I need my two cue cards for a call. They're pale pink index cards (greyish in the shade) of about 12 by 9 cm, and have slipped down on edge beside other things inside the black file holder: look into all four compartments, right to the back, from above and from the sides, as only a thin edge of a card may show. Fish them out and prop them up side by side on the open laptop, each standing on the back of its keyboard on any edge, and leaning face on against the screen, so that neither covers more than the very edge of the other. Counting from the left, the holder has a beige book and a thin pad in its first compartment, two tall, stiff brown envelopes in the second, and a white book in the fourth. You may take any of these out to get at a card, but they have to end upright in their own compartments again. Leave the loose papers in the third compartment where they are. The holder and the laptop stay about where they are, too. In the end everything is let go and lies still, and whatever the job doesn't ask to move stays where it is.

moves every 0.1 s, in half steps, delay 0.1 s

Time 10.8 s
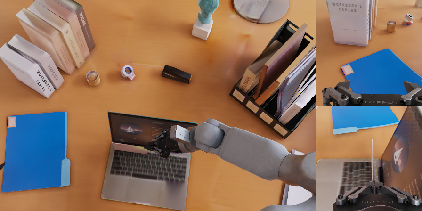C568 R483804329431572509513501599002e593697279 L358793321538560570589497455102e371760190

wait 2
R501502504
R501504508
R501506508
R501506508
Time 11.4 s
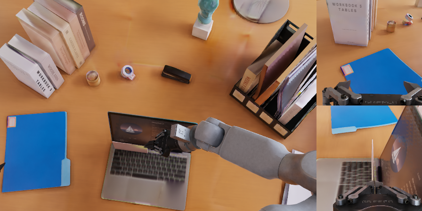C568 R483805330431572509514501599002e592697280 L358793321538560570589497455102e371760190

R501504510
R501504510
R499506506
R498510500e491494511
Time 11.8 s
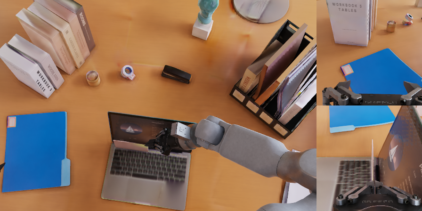C568 R484806332431572509514501599002e592697281 L358793321538560570589497455102e371760190

R498506500e491490511
R502508500
R500500500
hold
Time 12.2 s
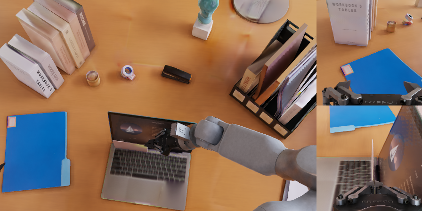C568 R483807332431572508513501599002e591696282 L358793321538560570589497455102e371760190

hold
hold
hold
R500500498500500500514
R500500498500500500512
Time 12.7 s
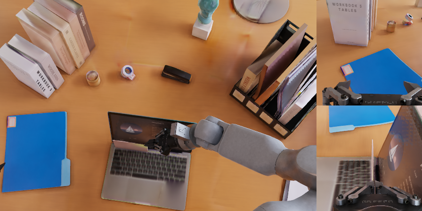C568 R483807332431572509514501599003e591696282 L358793321538560570589497455102e371760190

R500500500500500500510
hold
hold
hold
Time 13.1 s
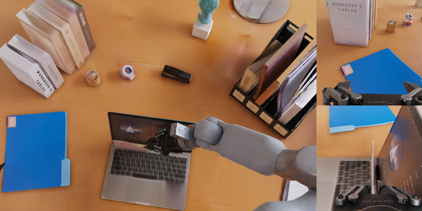C568 R483806332431572509514501599014e591696282 L358793321538560570589497455102e371760190

hold
R504500514510508499500
R505500526518518498500
R504496518518520500500
R504496512518518500500
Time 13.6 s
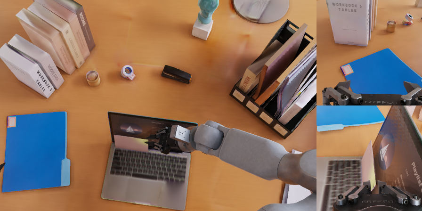C568 R485806337433571522522491597014e593696279 L358793321538560570589497455102e371760190

R516480496510510499500
R527464476
R539450459
R542444436
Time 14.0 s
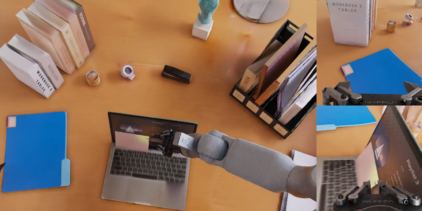C568 R489801335436570530528485595014e597695271 L358793321538560570589497455102e371760190

R522464453
R500484486
R498498498
hold
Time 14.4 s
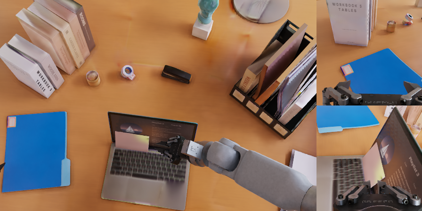C568 R494796328436570530528485595014e602694257 L358793321538560570589497455102e371760190

hold
R515496494498508502500
R533492492496516503500
R567486487492532503500
R591476484493542505500
R599474483493546507500
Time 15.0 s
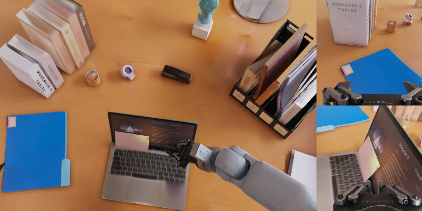C568 R504794326440571538544489589014e605697243 L358793321538560570589497455102e371760190

R597472483491548507500
R592470496493548507500
R588466509495548507500
R586466523497550504500
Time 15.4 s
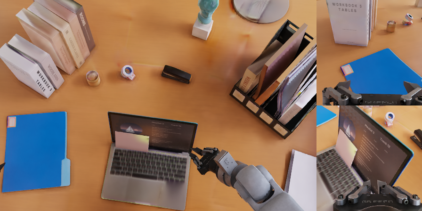C568 R524790324453572551572498569014e604707213 L358793321538560570589497455102e371760190

R581464534498550502500
R571462547498550502500
R568462558498550500500e510488527
R561464569498548498500e522470562
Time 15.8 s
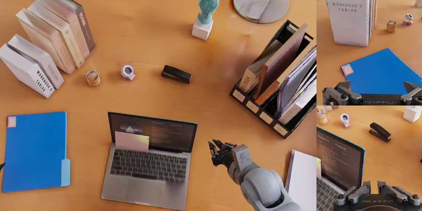C568 R541783332474573563593502536014e601711205 L358793321538560570589497455102e371760190

R558466575500548498500
R557466579500548498500
R556470575497548496500
R554468576499548496500
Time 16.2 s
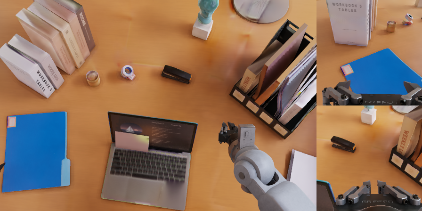C568 R554777346499574567600502499014e605703222 L358793321538560570589497455102e371760190

R552470572499550496500
R547472568500550498500
R543476565498550498500
R538480558498546498500
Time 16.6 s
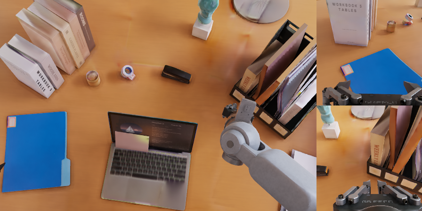C568 R564771360524575561593502462014e604690247 L358793321538560570589497455102e371760190

R533480554500542498500
R528488541500536498500
R521488536502528500500
R513492524500518500500
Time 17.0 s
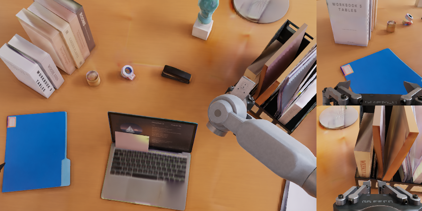C568 R570768369541576551578501437014e598683265 L358793321538560570589497455102e371760190

R512494517500512500500
R505498507
R503500504
hold
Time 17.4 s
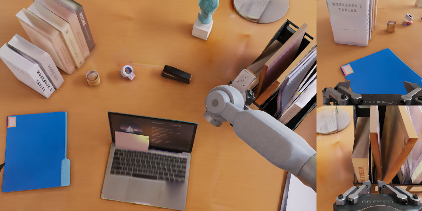C568 R572768371544576548573501432014e596682269 L358793321538560570589497455102e371760190

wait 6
R499514490502500498500
R498530482505500495500
R491564461507498491500
R487586447511498489500
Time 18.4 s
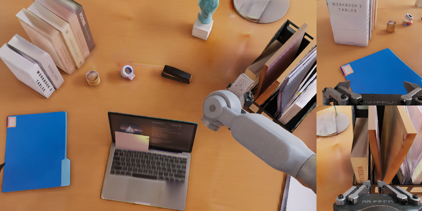C568 R572770370547572551572502431014e596683270 L358793321538560570589497455102e371760190

R484594442509498489500
R485588444507498489500e483518539
R486570455505498491500e483514537
R489556463503498492500
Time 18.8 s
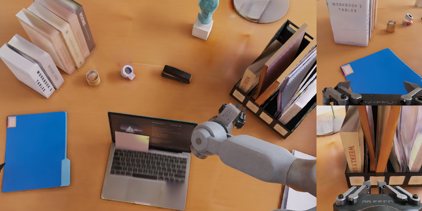C568 R570786361552563557572502431014e594688275 L358793321538560570589497455102e371760190

R495536476
R494526483500498498500
R497510492
R497508492e503510496
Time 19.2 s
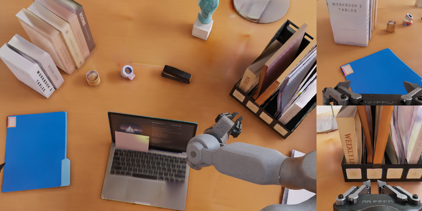C568 R570793357554560559573501431014e592691279 L358793321538560570589497455102e371760190

Re505508493
hold
hold
hold
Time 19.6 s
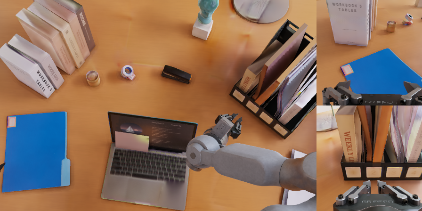C568 R569793357554560559573501432014e593692279 L358793321538560570589497455102e371760190

R496492513498498500536
R493484527498500502536
R490464562499500504525
R486454580497500504507
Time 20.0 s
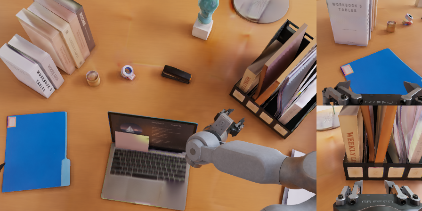C568 R568792360553563557573500432046e592691279 L358793321538560570589497455102e371760190

R487446588499500504500
R488452580499500504500
R492460566
R493466555500502502500
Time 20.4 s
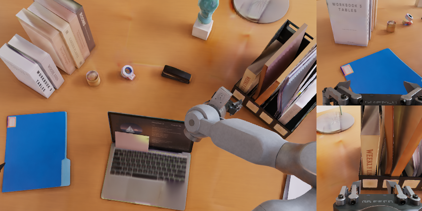C568 R565784374551566555574500432049e589688283 L358793321538560570589497455102e371760190

R496480535
R499484526
R499494510e491484507
R499496506e493484505
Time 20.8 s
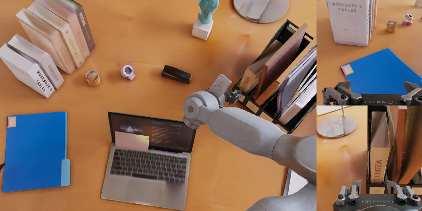C568 R564780381550567554573500432049e587687286 L358793321538560570589497455102e371760190

R503496504
hold
hold
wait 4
R508514501502500498462
